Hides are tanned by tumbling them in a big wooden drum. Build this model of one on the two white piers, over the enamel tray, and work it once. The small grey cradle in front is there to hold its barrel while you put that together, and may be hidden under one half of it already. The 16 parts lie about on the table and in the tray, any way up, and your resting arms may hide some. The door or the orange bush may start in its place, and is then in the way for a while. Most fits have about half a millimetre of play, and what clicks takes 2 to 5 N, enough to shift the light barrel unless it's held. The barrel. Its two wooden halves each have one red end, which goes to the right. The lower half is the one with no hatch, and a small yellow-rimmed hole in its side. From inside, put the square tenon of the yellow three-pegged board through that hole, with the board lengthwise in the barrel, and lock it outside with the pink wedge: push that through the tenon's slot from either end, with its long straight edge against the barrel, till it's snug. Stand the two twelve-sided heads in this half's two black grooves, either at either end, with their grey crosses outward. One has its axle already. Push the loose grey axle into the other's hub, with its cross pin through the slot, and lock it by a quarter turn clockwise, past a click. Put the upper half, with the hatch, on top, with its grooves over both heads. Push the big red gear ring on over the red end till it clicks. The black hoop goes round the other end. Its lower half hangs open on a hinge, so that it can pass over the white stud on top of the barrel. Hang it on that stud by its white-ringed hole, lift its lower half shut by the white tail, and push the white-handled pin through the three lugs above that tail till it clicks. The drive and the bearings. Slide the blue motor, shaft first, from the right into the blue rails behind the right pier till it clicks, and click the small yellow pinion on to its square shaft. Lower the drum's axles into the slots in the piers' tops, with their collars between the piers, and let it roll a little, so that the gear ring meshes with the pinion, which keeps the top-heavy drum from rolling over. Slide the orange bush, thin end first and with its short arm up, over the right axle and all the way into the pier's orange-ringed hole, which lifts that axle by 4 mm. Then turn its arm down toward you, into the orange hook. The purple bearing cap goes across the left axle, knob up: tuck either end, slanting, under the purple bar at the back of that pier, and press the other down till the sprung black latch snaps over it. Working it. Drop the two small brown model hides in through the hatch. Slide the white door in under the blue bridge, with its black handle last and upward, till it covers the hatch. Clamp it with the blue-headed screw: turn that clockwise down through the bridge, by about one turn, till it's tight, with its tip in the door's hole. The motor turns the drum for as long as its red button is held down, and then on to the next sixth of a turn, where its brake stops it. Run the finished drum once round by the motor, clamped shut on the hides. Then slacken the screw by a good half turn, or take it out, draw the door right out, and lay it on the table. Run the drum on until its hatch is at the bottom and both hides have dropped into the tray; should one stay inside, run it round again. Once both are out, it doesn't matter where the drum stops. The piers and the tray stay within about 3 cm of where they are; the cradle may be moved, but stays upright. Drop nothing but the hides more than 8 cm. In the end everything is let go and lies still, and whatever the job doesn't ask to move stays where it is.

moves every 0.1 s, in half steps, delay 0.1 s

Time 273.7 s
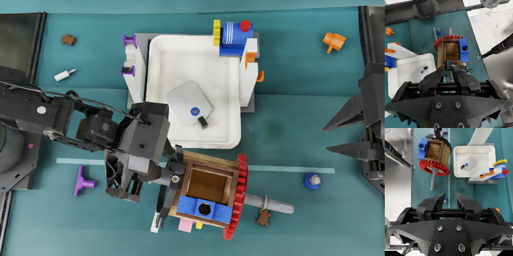C573 R560637288443582503504499600028 L497645279566574485477501403017

hold
L504498502
L507496504499500497490
L510496503
L512496502496500495490
L509496500
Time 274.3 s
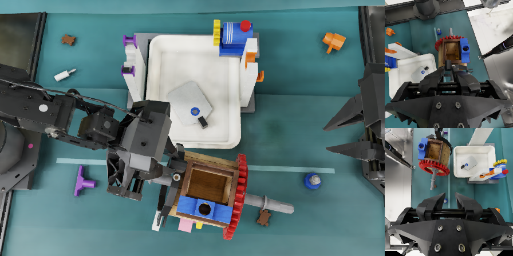C573 R560637288443582503504499600028 L498645280566574485476501403017

L505496498
L503496499
hold
L501496498
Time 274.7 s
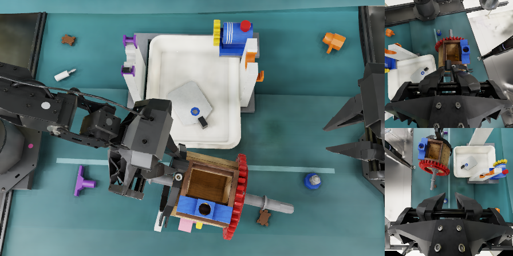C573 R560637288443582503504499600028 L499645280567573484476500403017

hold
hold
L501500498
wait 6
L498504499500500496490
L496506498500500488490
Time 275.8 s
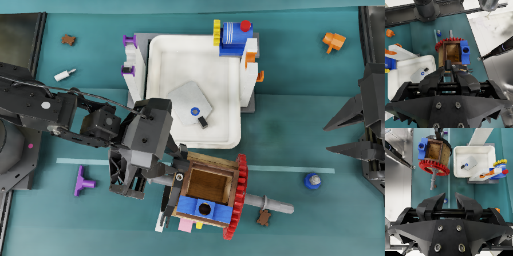C573 R560637288443582503504499600028 L499645280568572484477500403017

L493512501499500486490
L490512501497502485490
L490514501498502487490
L490514501497500489490
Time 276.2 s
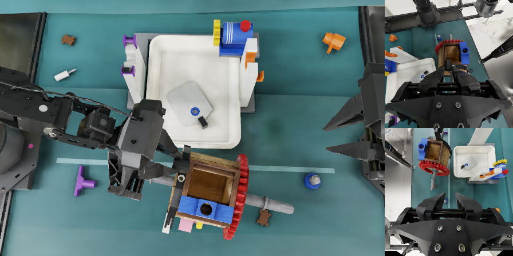C573 R560637288443582503504499600028 L499645279574565483476501403017

L489514503497498489490
L491514504497500489490
L492512502497500494490
L492512502
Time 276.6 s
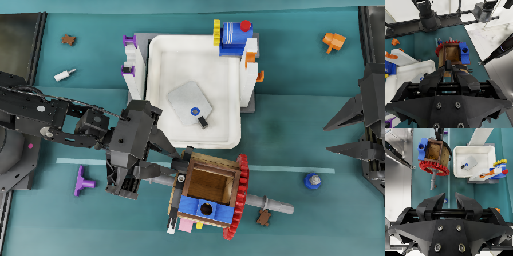C573 R560637288443582503504499600028 L499646279579559481476502403017

L492510502
L493510501
L493510501
L492510502
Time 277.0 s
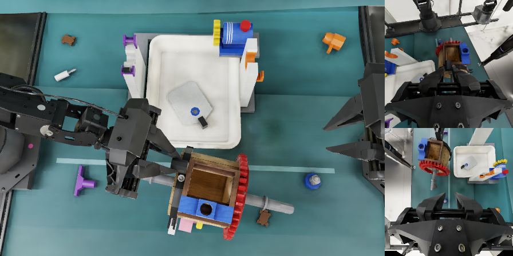C573 R560637288443582503504499600028 L499647280579558481476501403017

L495508502
L496506500
hold
hold
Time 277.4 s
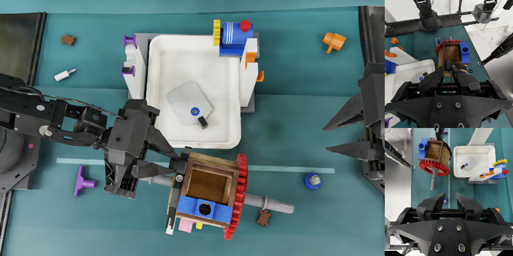C573 R560637288443582503504499600028 L498647280579558481476501403017

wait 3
L500504500
L502510501
L500510500
L500510500
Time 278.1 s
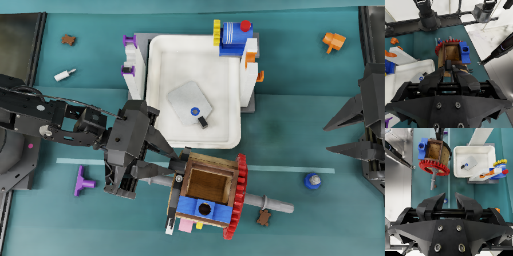C573 R560637288443582503504499600028 L498648280579558481476501403017

L502510501
L502510501
L500508500
L500508500
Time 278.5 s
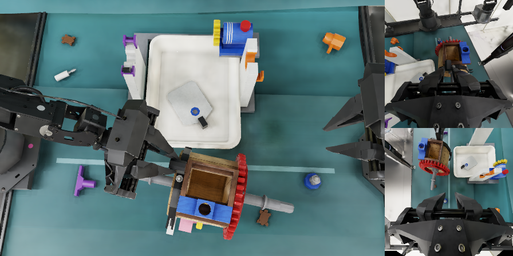C573 R560637288443582503504499600028 L498648280579558481476501403017

L500500500
hold
hold
L501498498
L501496498
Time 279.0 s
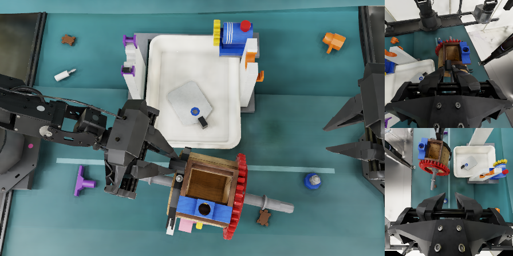C573 R560637288443582503504499600028 L498648280579558481477500403017

L501494498
L504492497
L504492497
L502492496
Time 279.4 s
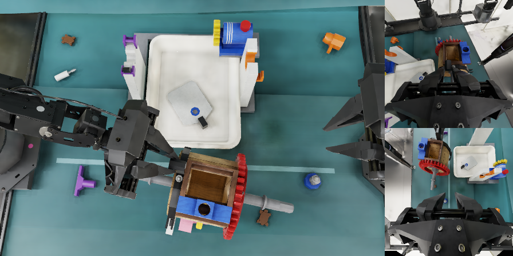C573 R560637288443582503504499600028 L498648280579559482477501403017

L504494497
L504492497
L504494497499500497518
L504492497499500497518
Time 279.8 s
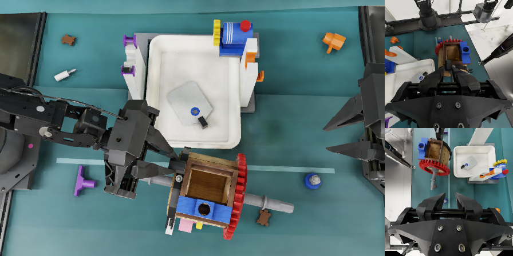C573 R560637288443582503504499600028 L498648280579559482477501403019

L504492497499500497513
L503492499
L503492499
L502492501
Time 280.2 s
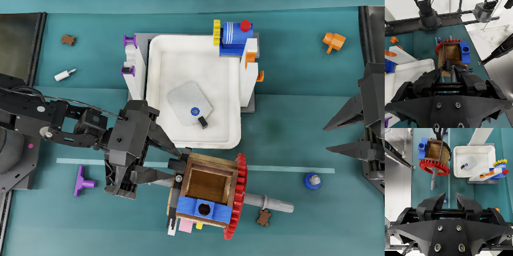C573 R560637288443582503504499600028 L498648280579559482477500403034

L503494499
R478506495503482486471 L481478505
R458514486505464471471 L460464510
R438518484500456466485 L437448536
R431516485495452468500 L421446559
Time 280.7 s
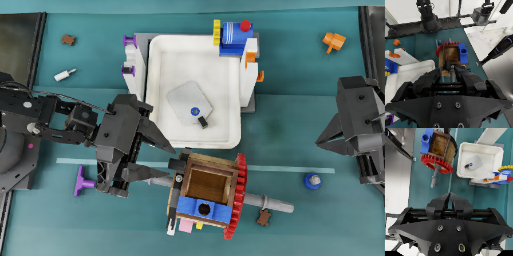C573 R556640286453588497487496599000 L495642280580557481476501403034

R425516486487450474500 L422484596502488513500
R421518486480448478500 L428524613504478523500
R415518492475448486500 L433562618504474530500
R414518494470448493500 L433576616505472532500
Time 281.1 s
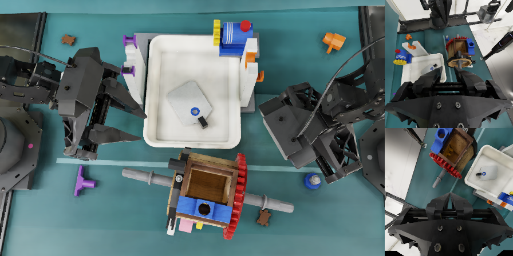C573 R543645283473594479454506589000 L483637296578561488483502401034

R413518500465450501500 L426582610502470533500
R412520506461452508500 L417584605501468535500
R416518515461456517500 L410580592499470536500
R419516519461460522500 L406578583495470534500
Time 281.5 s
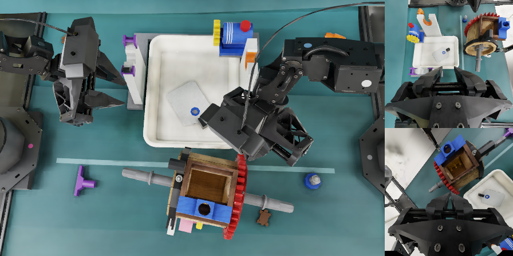C573 R528652284486588455428522565000 L471648316567574503500504400034

R419516526459462528500 L397576575492468535500
R423516533458466534500 L388578571492466535500
R427516542457470540500 L376578559489464537500
R430514548459474546500 L370576549484464537500
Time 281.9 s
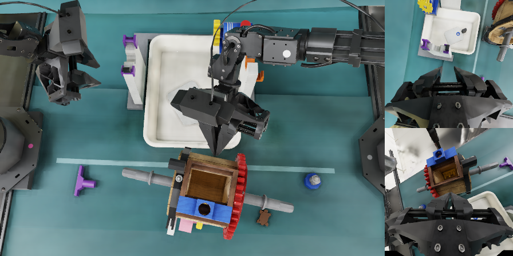C573 R514659288488573433410521539000 L455658330551585513519504402034

R438516550463480546500 L364572535481462535500
R447518551466486545500 L359572523478460536500
R465528535474492534500 L370576524481470531500
R478534522483496523500 L381582530483476523500
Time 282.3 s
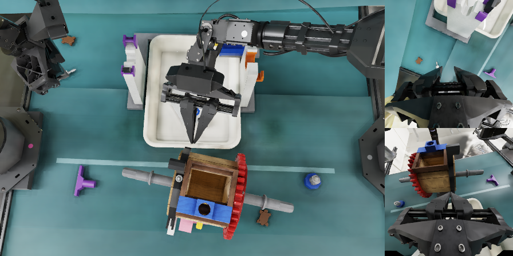C573 R504668296483554417403505523000 L433668338532594516540502408034

R489534508491500513500 L413594530485484515500
R493532501494500511500 L443600528489490508500
R495522493498502508500 L473574508491496504500
R497516485 L486544492492496502500
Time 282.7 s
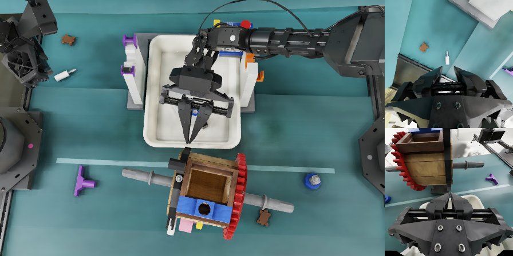C573 R502678298481549415402500522000 L420681346523596515546503411034

R496502477 L491522484493498501500
R496496470 L492518482492498502500
R498486474495498504500 L491518484492498502500
R501482482495498504500 L491518484492498502500
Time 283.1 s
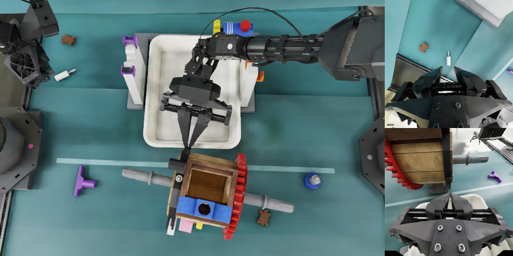C573 R501683296480549415403500523000 L420683347523596515546502411034

R502478492 L493512487493498501500
R501476494 L496506491
R501476494 L497504494
R501478494 L499502497
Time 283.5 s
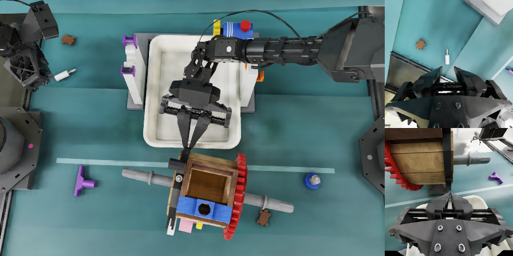C573 R501683295480549415403500522000 L419684345523597512547500412034

R500478496
R499480497
R498480499
R498484499
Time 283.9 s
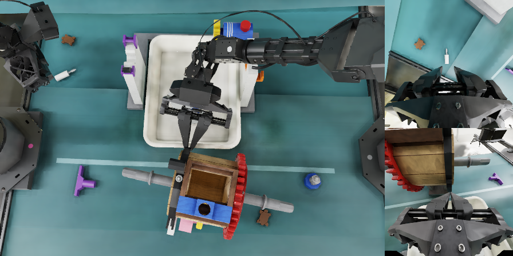C573 R502682294480547414403500522000 L419685345523597512547499412034

R500490500
R500494500
hold
hold
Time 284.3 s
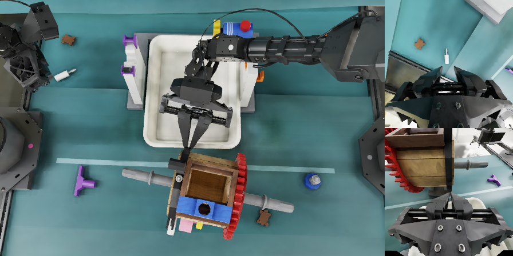C573 R502681294480547414403498522000 L419685345523597511547499412034

hold
L503518504
L505532507
L505540507
L504534505501500503500
L502524501
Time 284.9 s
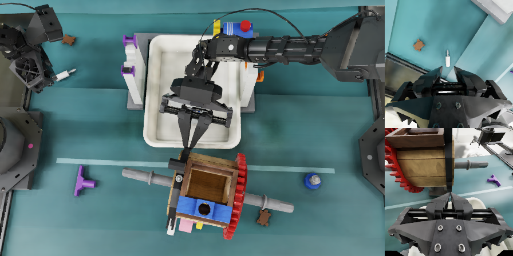C573 R502681294480547414402498522000 L419689347523597512548500412034

L503518499
L505518498
L506518497
L507518495
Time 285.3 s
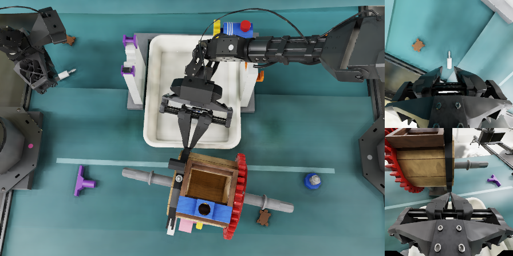C573 R502681294480547414403498522000 L419693348522597512548500413034

L507518495
L507518495
L506512494
L503506495
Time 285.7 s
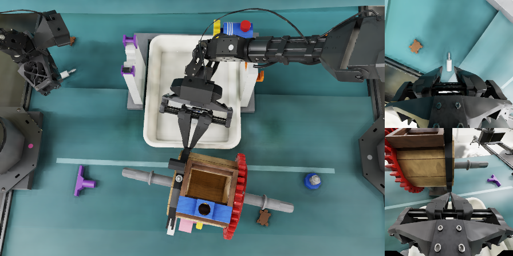C573 R502681294480547414403498522000 L420695348522597512548500413034

L503504495
L503502495
L501502494
L503502495
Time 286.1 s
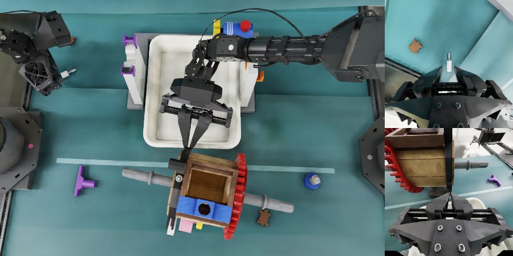C573 R502681294480547414403498522000 L420696348522597512548500412034

L503500495
L503500495
L499500497500500500473
L500500500501500498472
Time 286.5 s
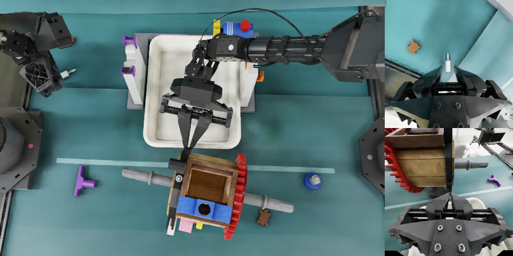C573 R502681294480547414403498522000 L420696347522597512547500412028

L500500500501498498484
L500500500500498500494
L499498502500500500494
L499500502500500500494
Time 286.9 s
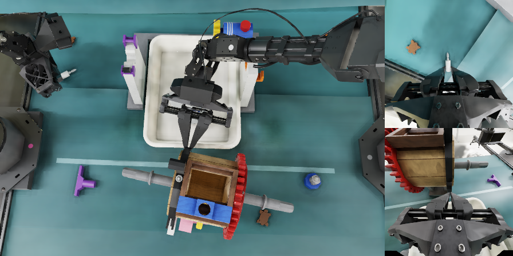C573 R502681294480547414403498522000 L420696347522597512547500412013

hold
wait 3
L505470503
L510440503500502500490
L550412505499512497490
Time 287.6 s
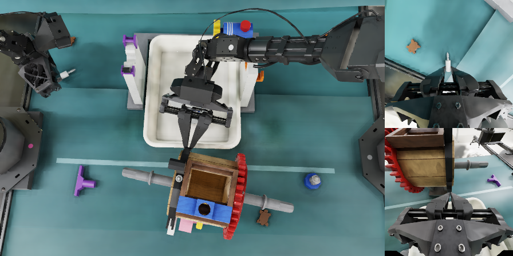C573 R502681294480547414403498522000 L420694346522597511548499412013

L588402505497522496490
L611398493496530498490
L616396484498530499490
L610392470500528500490
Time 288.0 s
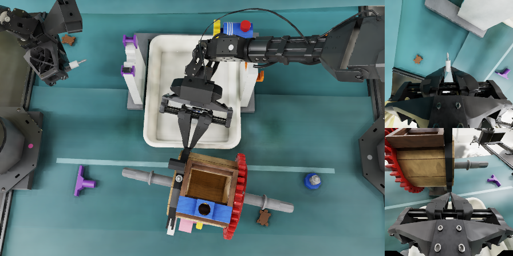C573 R502681294480547414403498522000 L434678345524597506537496407013

L606388460502526501490
L594388449502524501490
L585388442503522499490
L570392436503520499490
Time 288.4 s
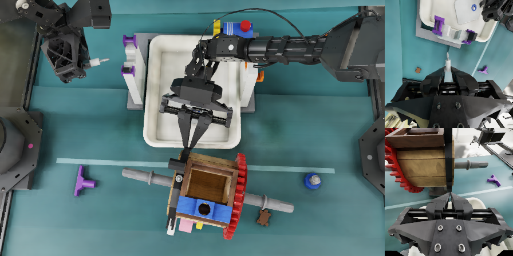C573 R502681294480547414403498522000 L451661337522597500523495403013

L560394433504518500490
L561406419505518498490
L564420405505518498490
L570470390505522498490
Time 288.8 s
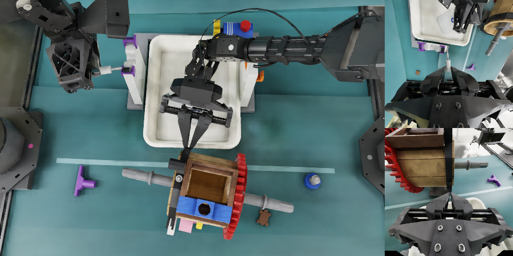C573 R502681294480547414403498522000 L461646323521598499512496401013

L574514386505522498490
L567540382504522497490
L560546378505522496490
L546550372505522496490
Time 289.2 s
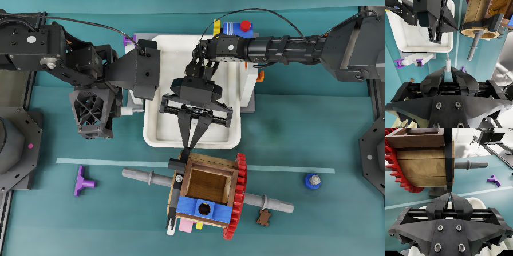C573 R502681294480547414403498522000 L473649303520598498499498400013

L532554367505522496490
L516554372502522496490
L506550378502520496490
L498548380502518496490
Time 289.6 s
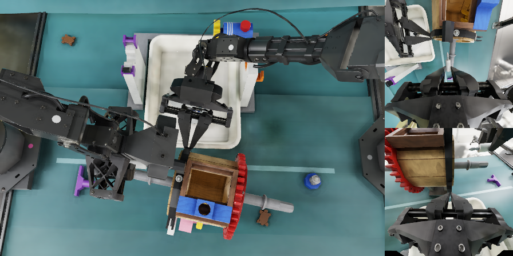C573 R502681294480547414403498522000 L478659280521598496486499401013

L492550379502520496490
L507534408502516496490
L524520440502510496490
L530502475
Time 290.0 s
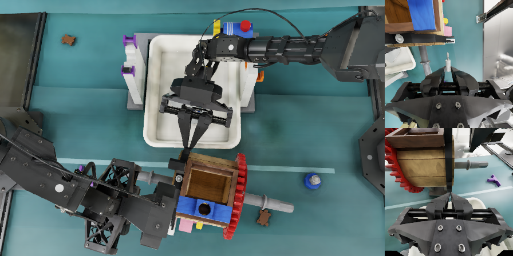C573 R502681294480547414403498522000 L476668261519598495475500403013

L522490489498500495490
L515484494498500495490
L512482495498500495490
L512484495498500495490
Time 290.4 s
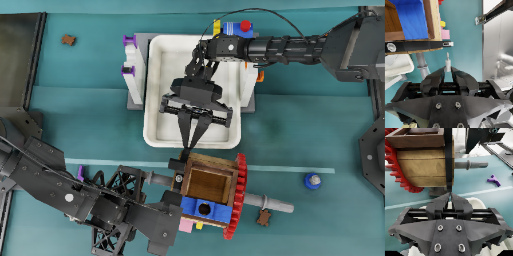C573 R502681294480547414402498522000 L478670259519598496475501403013

L510484494498500495490
L508488498
L505490498
L503492499
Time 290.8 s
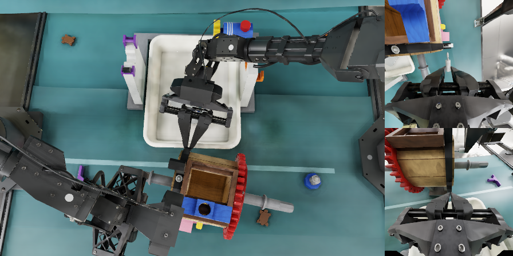C573 R502681294480547414402498522000 L479669259521598495474501403013

L502494501
L503496499
L501496498
hold
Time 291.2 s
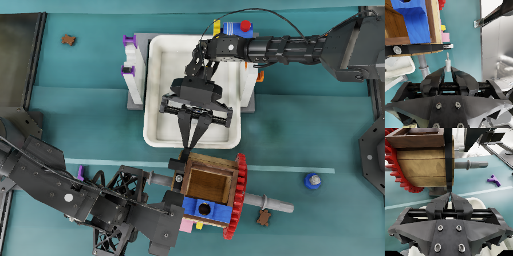C573 R502681294480547414403498522000 L480668259521598495475501403013

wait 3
R498504495
R500506488
R499506490
R498506483
R497504485
R499502486
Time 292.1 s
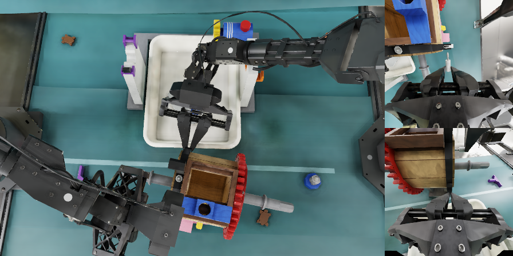C573 R501681292480547414403499522000 L480668259521598495475501403013

R497500485
R496500482
R498500483
R497500480
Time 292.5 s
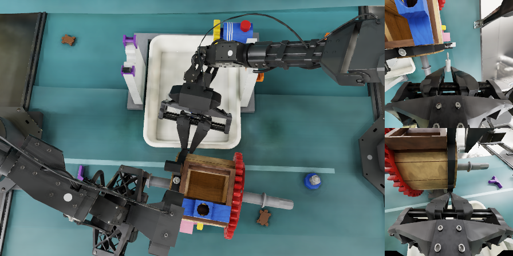C573 R501681290479547414403498522000 L480668259522598495475501403013

R497498480
R496498482
R498500487
R500500491
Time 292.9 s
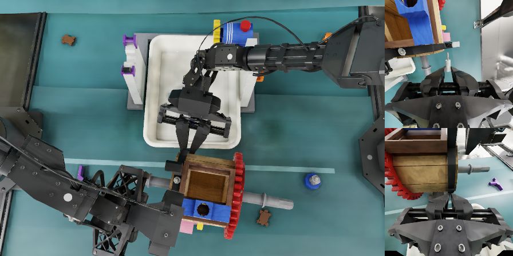C573 R501681289479547414403498522000 L480668259522598495475501403013

R500500491
R500502491
R500502491
R499500490
R499500493
R499500493
R499500493
R501500494
hold
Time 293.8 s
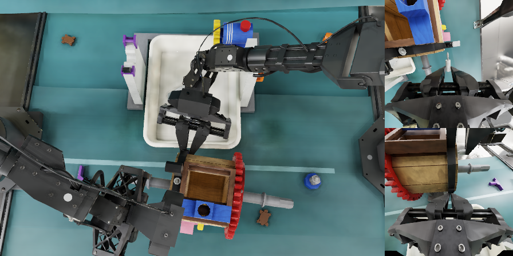C573 R500681288479547414403498523000 L480668259522598495475501403013

hold
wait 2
L503500495499496497490
L506504489499492497490
L509504489498490495490
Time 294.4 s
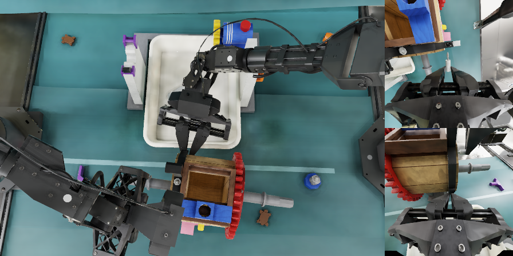C573 R501681288479547414403498522000 L480668258522597495476500403013

L509506487500490496490
L510510490502490496490
L509510487501492498490
L507508492
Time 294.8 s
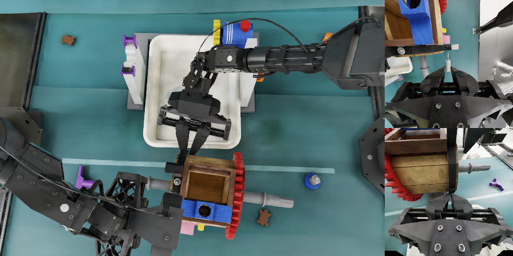C573 R501681288479547414403498522000 L482668256526597496483500401013

L505506498
L503506504
L501506503
L501506503
L501506503
L501506503
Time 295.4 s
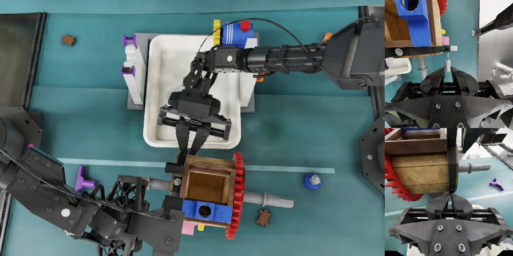C573 R501681287480547414403498522000 L482668255526596496484500401013

hold
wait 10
L499504502
L499504502
hold
